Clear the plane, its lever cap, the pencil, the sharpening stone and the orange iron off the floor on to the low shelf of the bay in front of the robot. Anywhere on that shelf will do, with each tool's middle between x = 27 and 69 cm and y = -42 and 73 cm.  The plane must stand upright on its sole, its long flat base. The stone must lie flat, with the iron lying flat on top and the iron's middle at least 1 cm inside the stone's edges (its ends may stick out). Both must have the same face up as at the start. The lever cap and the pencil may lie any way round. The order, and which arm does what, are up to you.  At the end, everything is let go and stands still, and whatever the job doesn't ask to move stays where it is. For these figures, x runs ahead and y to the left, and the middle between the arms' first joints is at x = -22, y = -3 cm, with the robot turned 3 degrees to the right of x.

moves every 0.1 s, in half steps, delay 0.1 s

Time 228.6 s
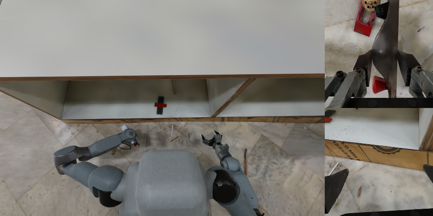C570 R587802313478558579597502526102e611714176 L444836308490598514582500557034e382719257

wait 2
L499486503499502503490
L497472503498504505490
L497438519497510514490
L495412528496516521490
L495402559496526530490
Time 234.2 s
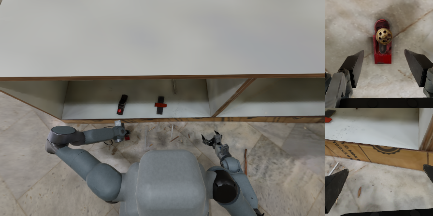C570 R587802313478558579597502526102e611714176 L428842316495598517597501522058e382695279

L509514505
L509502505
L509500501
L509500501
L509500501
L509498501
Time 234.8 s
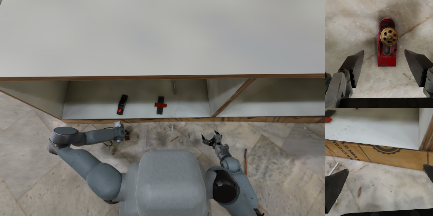C570 R587802313478558579597502526102e611714176 L427845316495598517597501523058e383698279

L506500499
L506500499
L504500498
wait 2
L506516499499502498500
L509532501
L498544505
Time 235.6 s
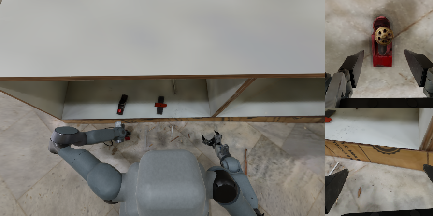C570 R587802313478558579597502526102e611714176 L429847316497598517598499522058e384699280

L492548512
L489536509
L489522505
L493514503
L497512503
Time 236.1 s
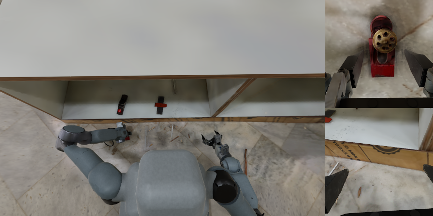C570 R587802313478558579597502526102e611714176 L429855317497599517598500522058e388705282

L497506503500500500460e499508492
L494502502500500500460e496506491
L493500503500500500460
L494502502501500502464
L494502502501500502464
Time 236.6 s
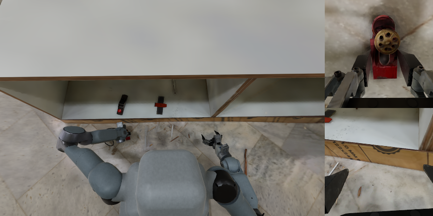C570 R587802313478558579597502526102e611714176 L429856317497599517598499522037e388706282

L494500501501500502464
L494488501
L494476502
L499452503
L502436504
L503448503
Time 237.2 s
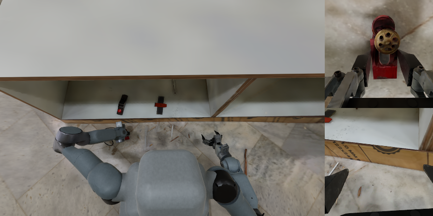C570 R587802313478558579597502526102e611714176 L428850317496599517598500522037e386703280

L507466501
L504484498e490496487
L501492502e493500488
hold
hold
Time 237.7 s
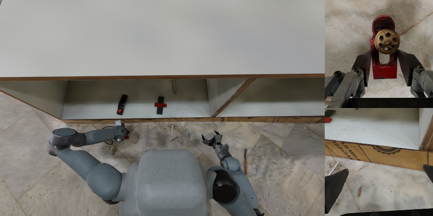C570 R587802313478558579597502526102e611714176 L429844317496598517598500522037e382699277

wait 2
L501486502
L502472504
L510438524
L517410539
L533402571
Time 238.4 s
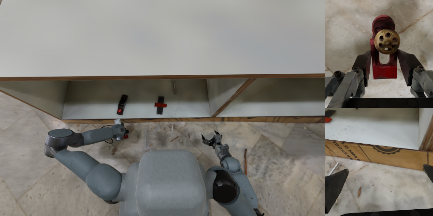C570 R587802313478558579597502526102e611714176 L429836318495599516598501522037e381696276

L543408588e502482510
L552430610e521502533
L556452620
L550480626
L544498631
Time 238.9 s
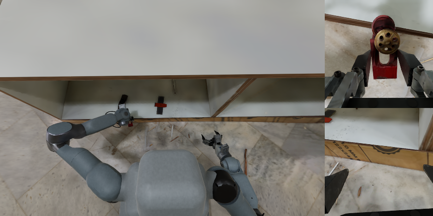C570 R587802313478558579597502526102e611714176 L441819341497599516598500521037e385693283

L536518618e566540561
L528530605e565546550
L515542565
L507540543
L498530520
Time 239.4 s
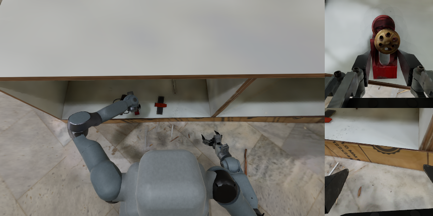C570 R587802313478558579597502526102e611714176 L451825364497599517598499521037e400701297

L495520509
L494514502
L496510502
L498506501500500500522
L499502503500500500522
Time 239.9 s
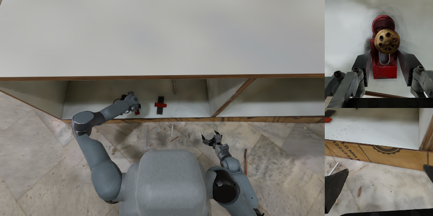C570 R587802313478558579597502526102e611714176 L451829366497598517598500522038e403703298

L498502501500500500519
L500502500500500500505
hold
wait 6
R487506499496504502500 L499486498
R471510499491508504500 L500474496
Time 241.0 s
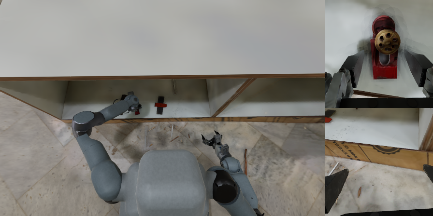C570 R587803313478558578597502525102e610715176 L451829366497599517598500522057e402703298

R444524500478518510500 L504438489
R427538503469526513500 L508410483
R418536507464530518460 L514410452
R425538508460534517460 L518422420e440480447
R429532513460536517460e468588568 L520452406499502498540e449496448
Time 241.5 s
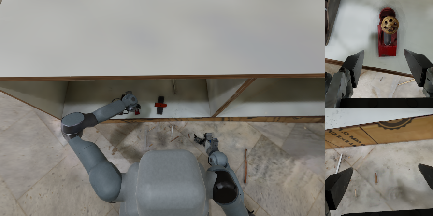C570 R574814311488577562599515500082e601728180 L450813358495598517597501523057e394696294

R433532511460536517460e534564603 L523472416500502496540
R441538506456534515470 L515486439499502498532
R442542503455534517483 L508492462500502500513
R442542508457534516495e450574600 L507496482
R451544508456536515500e443564601 L501498491
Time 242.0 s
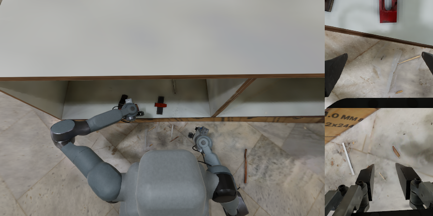C570 R558824311490595530588523458031e595748202 L453808343496598517598500522100e387695286

R447546508457536516500
R448550505455536517500
R444558500455538517500e472526601
R444564500454538515500e526504611
R452570495461528510500
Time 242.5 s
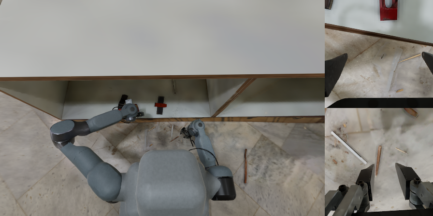C570 R542837312477597495564511424031e582760226 L453808342496598517598500522100e387695285

R458570494470520506500
R464554487483512505500e502498540
R482536493494504501500e530490529
R503518497
R497506499
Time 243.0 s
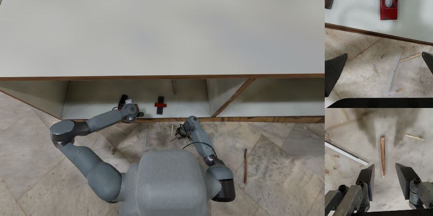C570 R534849310471594481553500415031e584760239 L453808342496598517598500522100e387695285

hold
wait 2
R496512502
R494524501
R488528492e521492513
R483526490e528490514
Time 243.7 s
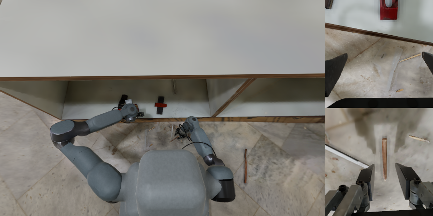C570 R532853310471594482553500415031e584760241 L453808342496598517598500522100e387695285

R497522493
R498516496
R502512499
R500510500e523490514
R498506501e529488516
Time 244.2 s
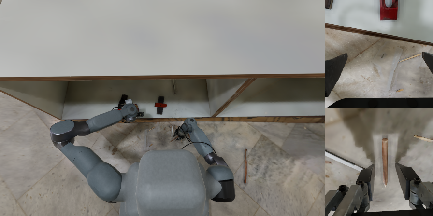C570 R531857309471594481553500415031e587759243 L453808342496598517598500522100e387695285

R506506499
R502504499500502500470
R501504497500502500470
R501502497500500500481
R502500499500500500494
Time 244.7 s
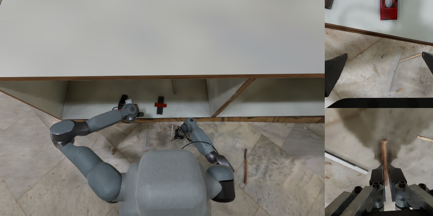C570 R531858310471594482553500415007e590757245 L453808342496598517598500522100e387695285

R502502499500500500494
R502502499500500500494
R501490497
R501478497
R500454500e530486504
R497438503e539482509
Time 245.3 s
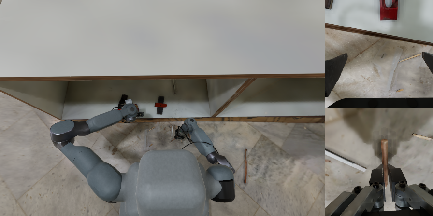C570 R531855309471594481552499415007e592757245 L453808342496598517598500522100e387695285

R501450506
R493466505
R497484499
R498494501e515492509
Re513492510
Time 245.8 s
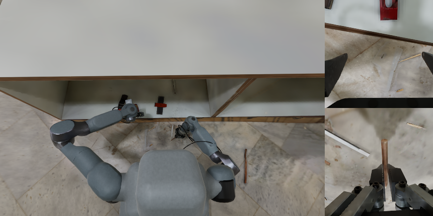C570 R531846309471594482553500415007e597754246 L453808342496598517598500522100e387695285

hold
hold
hold
R499486507
R499472513
R499448544
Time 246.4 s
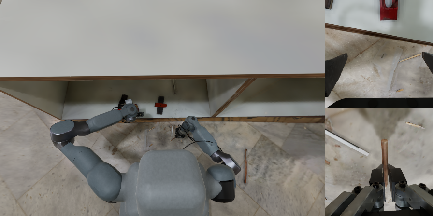C570 R531845310471594481553499415007e598753248 L453808342496598517598500522100e387695285

R500432570e521474569
R498426601e515466596
R507434612
R503446618
R500454622
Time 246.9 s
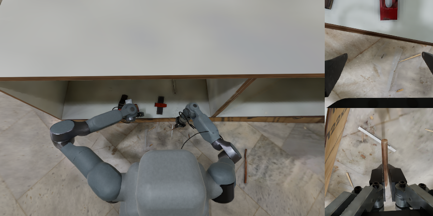C570 R531829331471594481553500415007e598748266 L453808342496598517598500522100e387695285

R502466626e469452609
R503474627e463444612
R510498620
R506516609
R509536566
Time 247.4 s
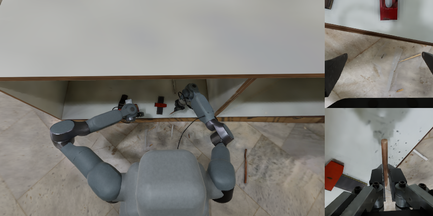C570 R529822362470594482554501416007e587738290 L453808342496598517598500522100e387695285

R510542533
R511538506
R504524500
R503514501
R500510500
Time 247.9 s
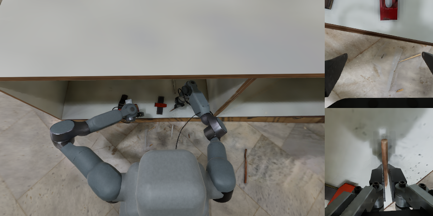C570 R531830369470594482553500415007e578734298 L453808342496598517598500522100e387695285

R501506502500500500524e505492507
R501502502500500500524e505492507
R507500501501500497519
R504500500501500497506
hold
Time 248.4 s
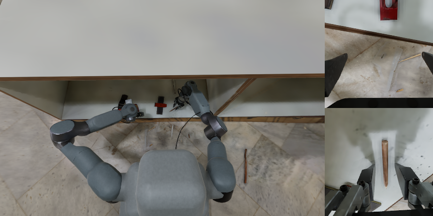C570 R530830369471594482553500415029e578733299 L453808342496598517598500522100e387695285

hold
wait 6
R505488502
R509476505
R513448494
R514424481
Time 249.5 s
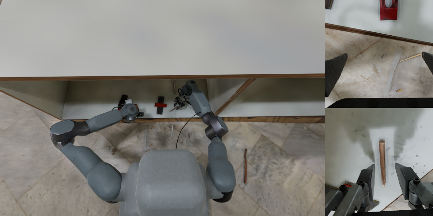C570 R532827368472594481553499415030e581733297 L453808342496598517598500522100e387695285

R508422449
R497430416
R489450413501496502540
R487462425501496502540
R489476448501498502540
